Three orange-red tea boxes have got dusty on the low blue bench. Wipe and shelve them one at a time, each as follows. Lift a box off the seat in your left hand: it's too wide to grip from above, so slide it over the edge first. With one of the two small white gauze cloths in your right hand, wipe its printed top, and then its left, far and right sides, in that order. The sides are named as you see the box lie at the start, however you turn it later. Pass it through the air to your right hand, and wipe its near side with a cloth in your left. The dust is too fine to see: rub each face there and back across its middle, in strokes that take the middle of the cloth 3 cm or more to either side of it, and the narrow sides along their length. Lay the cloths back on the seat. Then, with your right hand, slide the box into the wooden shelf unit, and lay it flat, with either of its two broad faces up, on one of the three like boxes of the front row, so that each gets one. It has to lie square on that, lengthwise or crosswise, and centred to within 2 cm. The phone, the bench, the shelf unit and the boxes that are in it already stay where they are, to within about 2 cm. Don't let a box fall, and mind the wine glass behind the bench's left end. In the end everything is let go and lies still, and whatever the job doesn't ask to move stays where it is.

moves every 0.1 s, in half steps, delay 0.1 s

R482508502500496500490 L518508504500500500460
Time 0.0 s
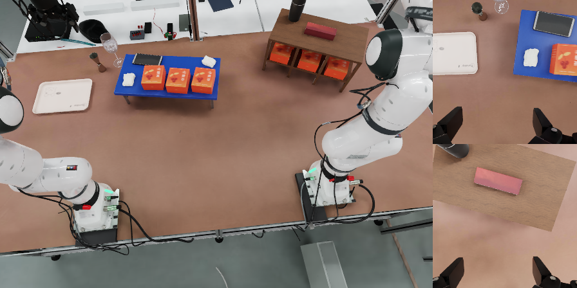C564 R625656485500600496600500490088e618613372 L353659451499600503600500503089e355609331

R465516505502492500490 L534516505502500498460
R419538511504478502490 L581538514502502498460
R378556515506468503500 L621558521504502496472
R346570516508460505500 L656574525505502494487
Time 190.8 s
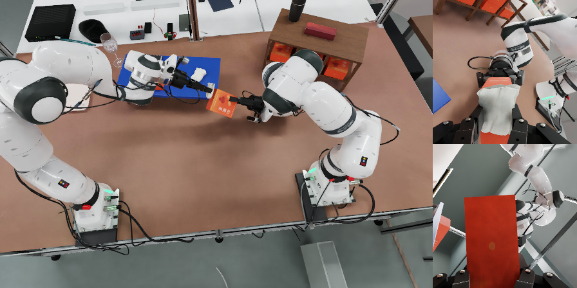C564 R505732425410458490539430440050e555656385 L487719428587549494534431436037e376618352

R496506500 L532512521500492500490
R498504500 L530510521500492498490
R498504500e491508493 L528510519500494498490
Re491508493 L528510519500494498490
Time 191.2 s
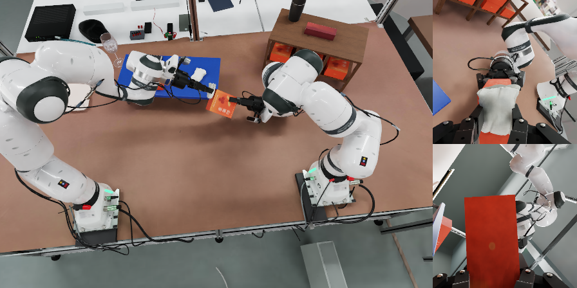C564 R504733425410458491539430440050e555656385 L488720428587549494534431436037e376618353

R498504498 L527508517500494498490
R498504496 L521508514
R497502492 L515504507
R493500489 L514500505
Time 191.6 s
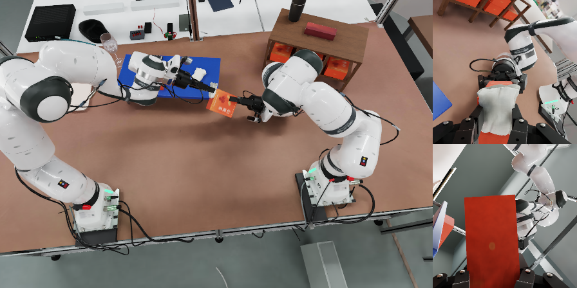C564 R505733426409459492537430439050e555657386 L489721430587549496535431437037e378619354

R493498489 L514500505
R493498489 L514498505
R493498489 L508504497
R493498489 L505512488
R493498489 L493528463
R493498489 L479544440
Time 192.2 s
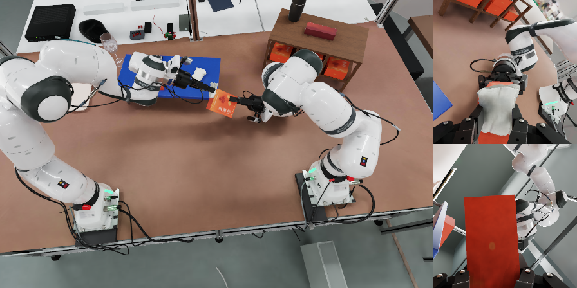C564 R505733426409459492537430440050e554657385 L489722430587548496536431437037e378619354

R493496491 L470558415
R494488495 L460568394
R498478504504498504490 L455568381
R499476510503500506490 L453562379502504504490
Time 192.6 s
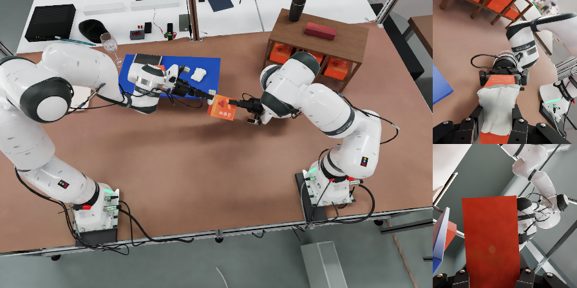C564 R504736424409461490537428441050e553658384 L487729424588547498536430438037e378619354

R501474510503500506490 L462546394502506504490
R501476508501500506490 L468528417502506502490
R501482506 L477510444
R501488506 L484498460
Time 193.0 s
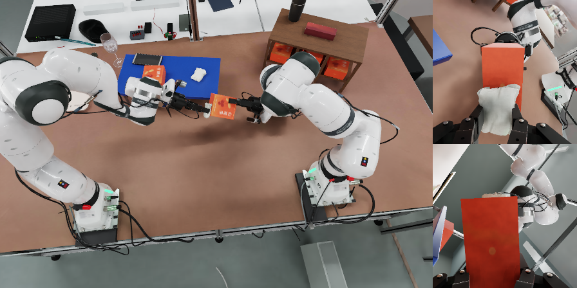C564 R504734424409459489539430440050e553658384 L483737413587548497536430439037e377618352

R502492504 L489492469
R504496502 L491492471
R504498502 L491492471
L491492471
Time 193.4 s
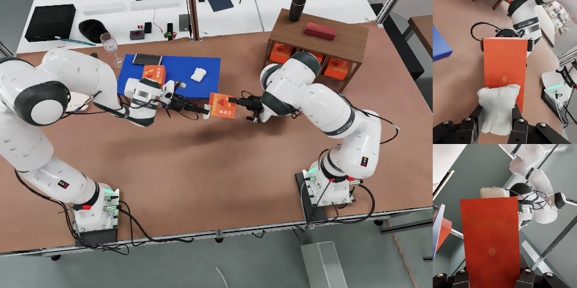C564 R504733425410459489539431440050e553658384 L482737412587549497536430438037e377618351

L492492473
R504504500 L494490481
R504506500 L495490491
R504510500 L496492500
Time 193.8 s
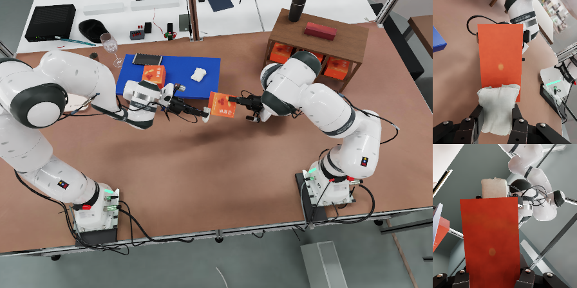C564 R504732425410458489540431440050e554657384 L481737408587549496535431437037e376617350

R504510498 L497494508
R502512496 L499498510
R500510496 L499500510
R500510496 L499500510
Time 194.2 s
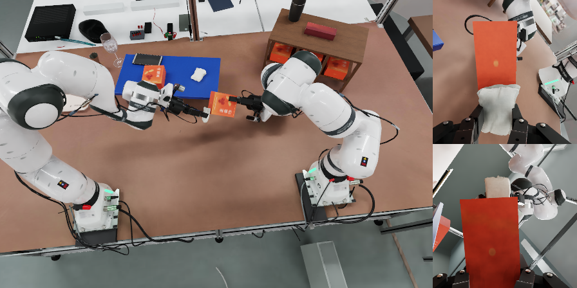C564 R504732425410458490540431440050e554657385 L481736407587548495535431437037e376616349

R500508498 L499500510
R500506500 L499500508
R498506500 L499500508
R498506500 L501500506
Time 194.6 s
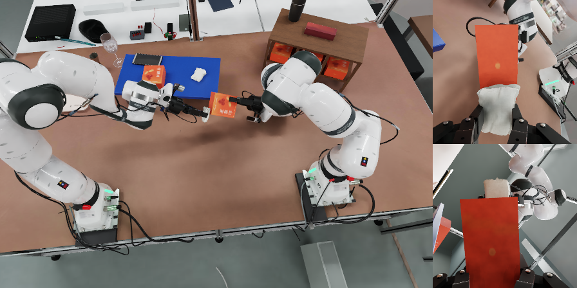C564 R504732425410458490539430440050e554657385 L481736407587548496535431437037e376616349

R498506500 L502500504
R498504500
hold
hold
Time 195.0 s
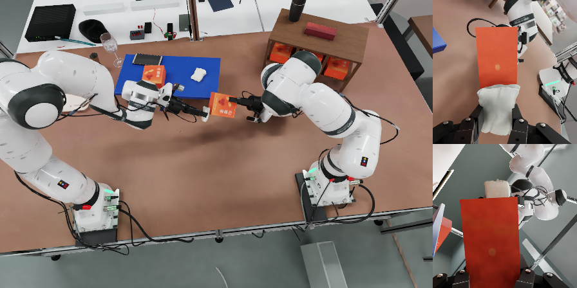C564 R504733425410458490539430440050e554657385 L481736408588548496535431437037e376616349

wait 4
L492498501
L482492500
L461482510499498506490
L442472519499498512490
L432472536497498528490
L431474552496496542490
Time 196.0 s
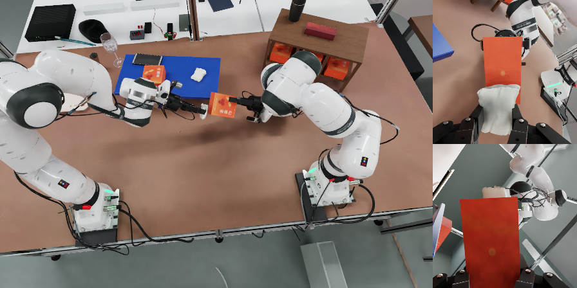C564 R504733425410458490539430440050e554657385 L477735412587550497537432437037e374616348

L438478567495492552490
L450480580497488556490
L458484588499488556490
L461488595499486556490
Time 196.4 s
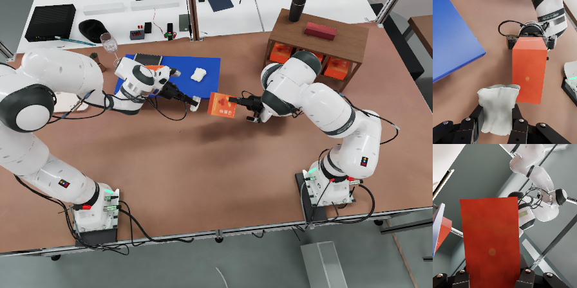C564 R504733425410458490539430440050e554657385 L468732421571570497554442439037e372614345

L463492599499486556490
L469498602499486556490
L472512606499486558490
L474522610496488560490
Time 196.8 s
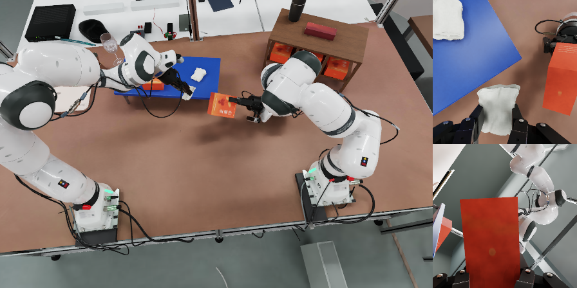C564 R504733425410458490539430440050e554657385 L459729435548588500572461442037e372615347

R500496496504498500490 L475542618496486562490
R499492494508496501490 L474554626498486566490
R497480490516492503490 L484562611499488556490
R497470484524486504490 L493564594502490544490
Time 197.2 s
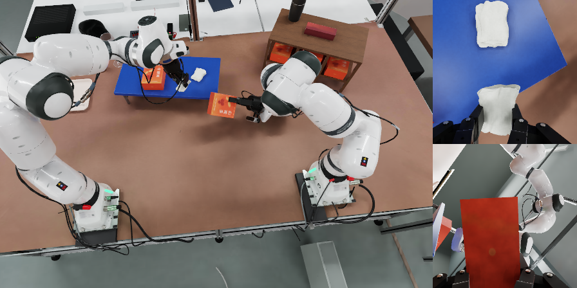C564 R504733425410458489539431439050e554657384 L452733449519598499583483447037e378621357

R498460480530482507490 L502560564503494528490
R498454476533480507490 L504552543504494518490
R499454472533480507490 L504540526505496513490
R499456470535478507490 L500532518505496511490
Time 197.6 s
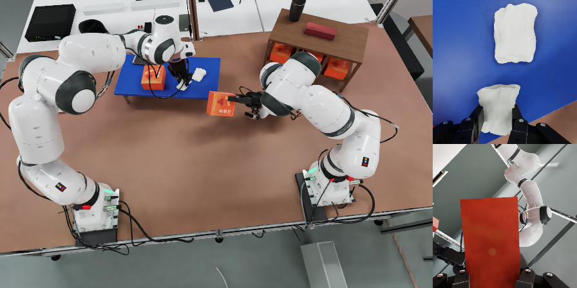C564 R502728424412458478545442432050e553657383 L452743457507600497585493448037e386629366

R499458470535478507490 L501520516507496509539
R499458472535478507490 L503512516507496509539
R499458472535480507490 L504506516507496507539
R501458472535480507490 L504504518509496507532
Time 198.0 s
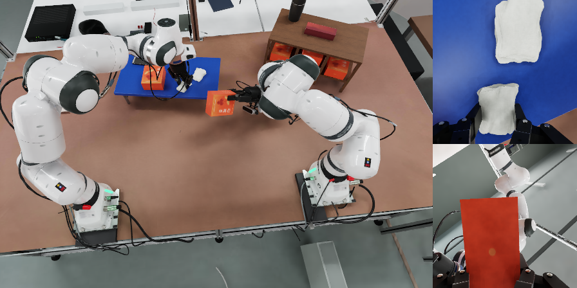C564 R501721420416460463553456427050e551657380 L451746457506600496585493448050e387631367

R501458472535480507490 L504496518509496507520
R503458472535478507490 L504486518509496507507
R503460472535478507490 L504456516507496507500
R502460474536478505490 L503426514507496507500
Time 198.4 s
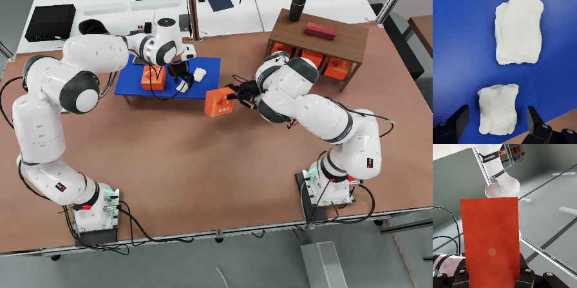C564 R500715417421464450560471426050e550657376 L452745457506600497585493448076e387631367

R502460474536480505490 L488398503511496515500
R502460474536480505490 L471382489514494521500
R502460474536480505490 L437382462527492539500
R502460474536480505490 L411390440539490552500
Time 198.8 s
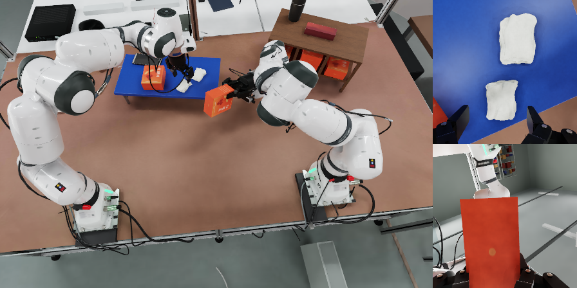C564 R499709415427471438568486428050e548657373 L450733458501600500586499448075e385627363

R502460474536480505490 L396404410553488557500
R502460474538480505490e481516468 L392412390563490556500
R504462474538480505490e483518468 L416424368572494545513
R504464474538480505490 L439430356577500535513
